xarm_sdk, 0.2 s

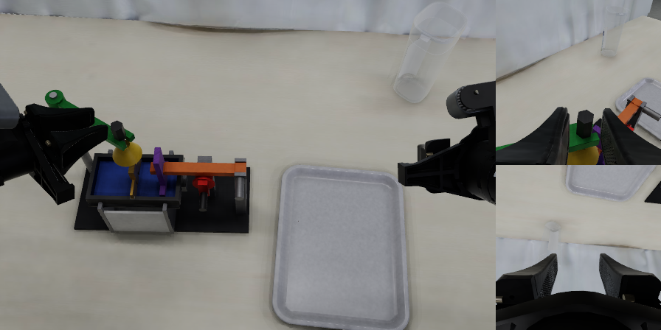R 302 -245 256, 66 13 -74, -19 98 0, 49. L 309 169 248, 64 -69 -34, -73 -69 3, 24. Camera -15 -45 743, 50 4 -86, 8 -100 0
right.set_servo_cartesian([302.0, -245.2, 256.3, 179.9, 42.1, -168.8])
right.set_gripper_position(419)
left.set_servo_cartesian([308.7, 169.0, 248.0, 174.8, -70.3, -41.6])
left.set_gripper_position(200)

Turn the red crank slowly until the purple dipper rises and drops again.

right.set_servo_cartesian([302.0, -245.1, 256.3, 179.9, 42.1, -168.8])
right.set_gripper_position(420)
left.set_servo_cartesian([337.3, 150.7, 277.0, 166.0, -69.1, -25.5])
left.set_gripper_position(199)
